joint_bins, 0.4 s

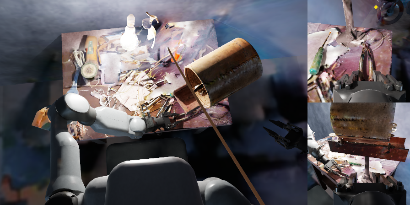R joints 34 -50 -70 98 53 0 -79, 217 -510 335, 64 56 -53, 66 -75 0, 39. L joints 170 83 -70 -85 -77 -17 -18, 336 -203 12, 21 -81 -54, -97 -25 0, 35. Camera 105 -43 1339, 24 -2 -97, -10 -100 0

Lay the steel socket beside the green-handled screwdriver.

128 128 128 128 128 128 128 115 128 128 128 128 127 128 128 140
